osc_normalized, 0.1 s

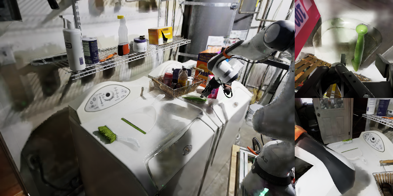R 369 -547 66, 49 -13 -86, -3 99 -16, 51. Camera 255 665 673, 36 -79 -50, -90 -43 4

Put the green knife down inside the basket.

[0.000, 0.000, 0.000, -0.001, -0.001, 0.006, -0.19]
